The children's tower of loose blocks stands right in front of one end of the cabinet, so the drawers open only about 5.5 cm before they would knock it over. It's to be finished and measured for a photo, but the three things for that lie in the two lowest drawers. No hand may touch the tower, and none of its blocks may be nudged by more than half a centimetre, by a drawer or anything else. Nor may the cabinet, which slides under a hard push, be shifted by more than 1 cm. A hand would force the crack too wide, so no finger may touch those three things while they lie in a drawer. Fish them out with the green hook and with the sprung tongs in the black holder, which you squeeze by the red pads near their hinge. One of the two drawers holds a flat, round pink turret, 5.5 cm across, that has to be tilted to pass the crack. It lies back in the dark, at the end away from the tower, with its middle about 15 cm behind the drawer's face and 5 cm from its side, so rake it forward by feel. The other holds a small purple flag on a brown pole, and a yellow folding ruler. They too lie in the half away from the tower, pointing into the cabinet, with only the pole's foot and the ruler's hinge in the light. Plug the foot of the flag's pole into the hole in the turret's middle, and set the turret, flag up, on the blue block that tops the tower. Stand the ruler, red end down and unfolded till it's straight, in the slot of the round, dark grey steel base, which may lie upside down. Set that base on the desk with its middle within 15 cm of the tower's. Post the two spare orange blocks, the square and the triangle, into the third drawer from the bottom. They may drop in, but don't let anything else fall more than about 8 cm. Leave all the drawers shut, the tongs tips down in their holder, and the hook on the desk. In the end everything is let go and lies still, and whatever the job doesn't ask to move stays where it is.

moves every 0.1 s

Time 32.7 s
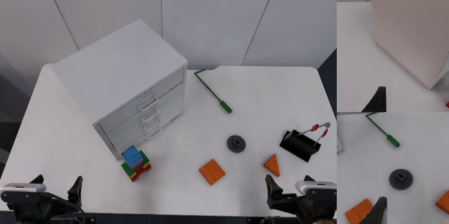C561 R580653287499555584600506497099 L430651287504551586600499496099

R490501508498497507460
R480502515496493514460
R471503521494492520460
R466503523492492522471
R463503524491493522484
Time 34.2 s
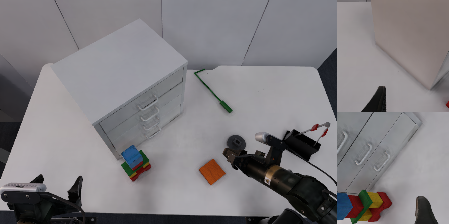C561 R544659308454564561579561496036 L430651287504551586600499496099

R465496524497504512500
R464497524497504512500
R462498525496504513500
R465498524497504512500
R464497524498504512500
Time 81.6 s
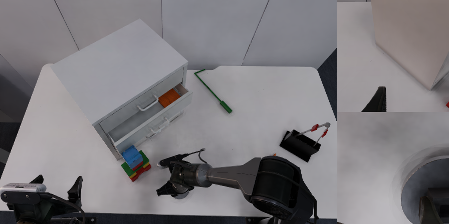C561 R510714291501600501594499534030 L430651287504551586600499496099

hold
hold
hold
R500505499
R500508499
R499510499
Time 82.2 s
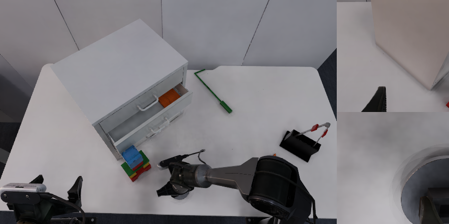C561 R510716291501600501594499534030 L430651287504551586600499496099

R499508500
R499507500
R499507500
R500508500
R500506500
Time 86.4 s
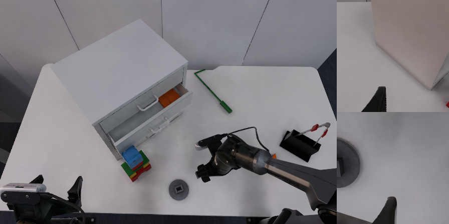C561 R543696303501600501594498535084 L430651287504551586600499496099

R538492512
R529494508
R529494508
R532493509
R538492511500500500500
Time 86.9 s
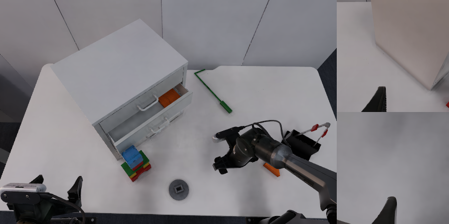C561 R557694308501600501594498535084 L430651287504551586600499496099

R528493507
R528493508
R532493510
R538492513
R526491511
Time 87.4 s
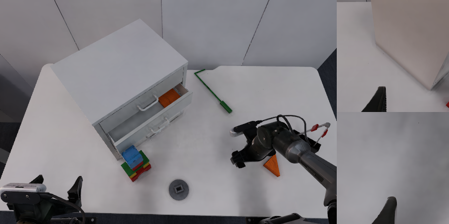C561 R571693312502600500594498535084 L430651287504551586600499496099

R526491512
R530492513500501501500
R537492515
R527494510
R527501507499504501500
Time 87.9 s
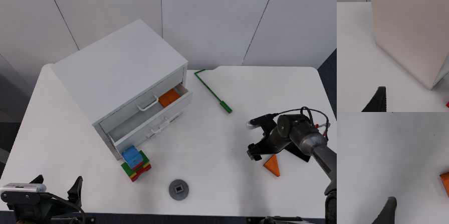C561 R584691317503600501594497534084 L430651287504551586600499496099

R530508505499508502500
R535512506499511502500
R529519502500513501500
R522523501501515501500
R515524498501515501500
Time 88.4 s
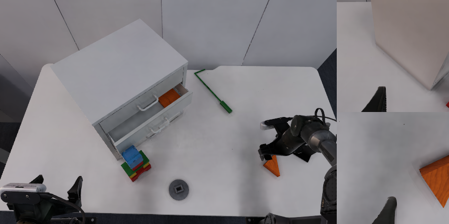C561 R596698316502600497598499519084 L430651287504551586600499496099

R509517498500511501500
R506514498500510501500
R505513498501510500500
R505513497501510500500
R505511497501508500500
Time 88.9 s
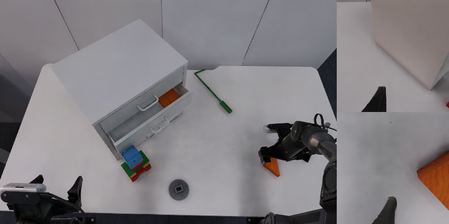C561 R598704315501600496600499506084 L430651287504551586600499496099

R505510498500507501500
R504509499500506500500
R504508499500506500500
R504508498501506500500
R504507498501505500500
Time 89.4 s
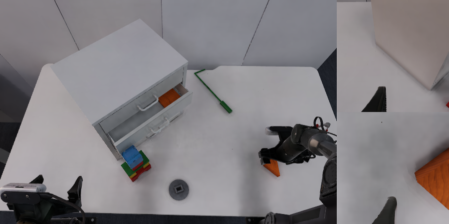C561 R599708313501600496600499500084 L430651287504551586600499496099

R503505499500503500500
R502502501
R502501501
R502500502
R502500502
R502499502
R502499502
R502499502
R502499502
R502499502
R502499502
R501499502
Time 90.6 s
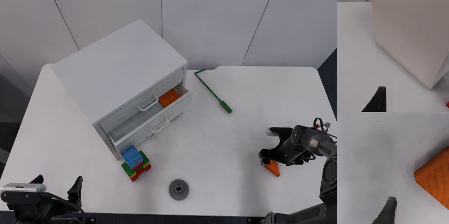C561 R600708313500600495600499498084 L430651287504551586600499496099

hold
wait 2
R501508501
R501517500500501500500
R502523501
R502525500
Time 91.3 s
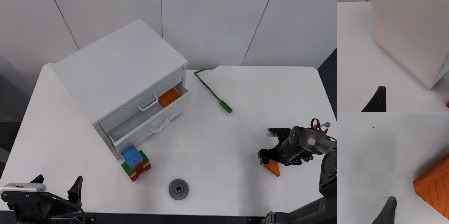C561 R600713314500600495600499497084 L430651287504551586600499496099

R501525499
R501525499
R500517498
R500509498
R499504497500501500460
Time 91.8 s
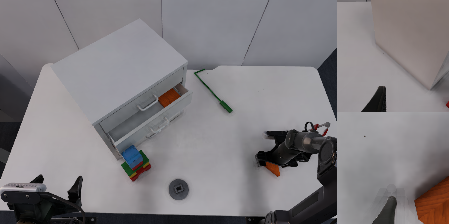C561 R601720314501600496600499496077 L430651287504551586600499496099

R499502497500501500460
R499502497500501500468
R499502497500500501487
R499502497500500501489
R499502497500500500489
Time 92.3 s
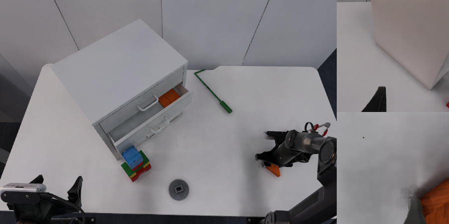C561 R601720314501600496600499496049 L430651287504551586600499496099

R499502497500500500489
R499479496
R498457496
R498462496
R498478496
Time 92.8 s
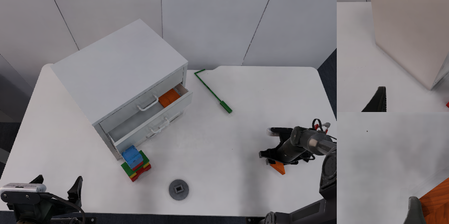C561 R602711314502600496600498496049 L430651287504551586600499496099

R497493497
R497496499
R498497501
R498497500
R498497500
R498497501
R498497500
R498497501
R498497501
R498497501
R498497500
R498497500
R498497500
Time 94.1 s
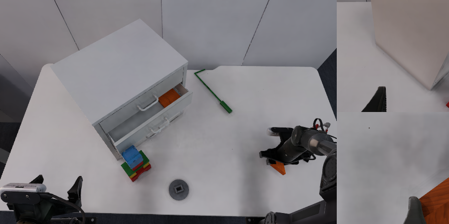C561 R601710314502600496600498496049 L430651287504551586600499496099

R498498500
R498498500
R498498500
R498498500
R498498500
R498498500
R499498500
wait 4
R497480501504500500490
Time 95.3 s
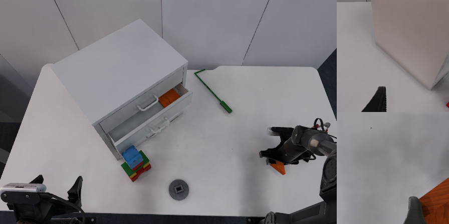C561 R601709314501600497600499496049 L430651287504551586600499496099

R494460502508499499490
R482452504511497501490
R470454505512495503490
R459463506513493506490
R454468506513492507490
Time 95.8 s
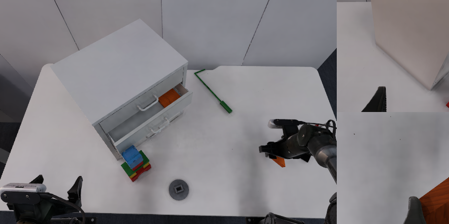C561 R592691317498599515600502500049 L430651287504551586600499496099

R455475505513492507490
R457480504513492507490
R467487503510494505490
R468486505512494505490
R465484508514494506490
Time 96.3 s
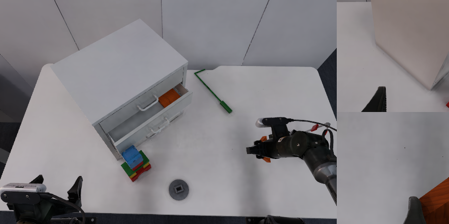C561 R576682318487595530599509512049 L430651287504551586600499496099

R470486508513495505490
R469485508514495506490
R467483509515495507490
R472485508513496506490
R470484509514495506490
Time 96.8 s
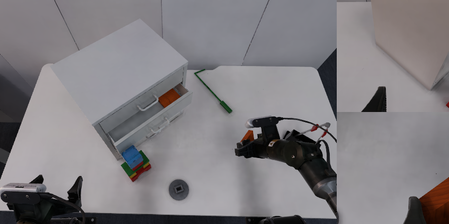C561 R563676320476586544596514524049 L430651287504551586600499496099

R467482509516494507490
R472485508513496506490
R471483508514496507490
R467481508515495508490
R472484508513495507490
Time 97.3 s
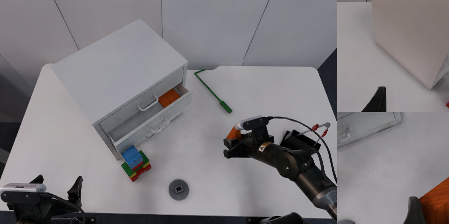C561 R551669322464575556592517536049 L430651287504551586600499496099

R471482509514495507490
R468479509516494507490
R472482508514495506490
R471480508515496507490
R467480508515495507490
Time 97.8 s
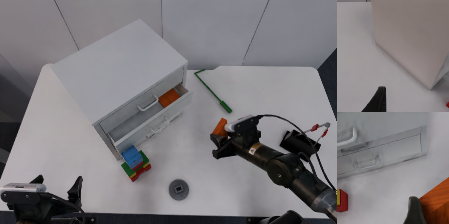C561 R538662324453560565587518546049 L430651287504551586600499496099

R471483507513496506490
R470483508514495505490
R466482508515494504490
R471484507514496503490
R469482507515496503490
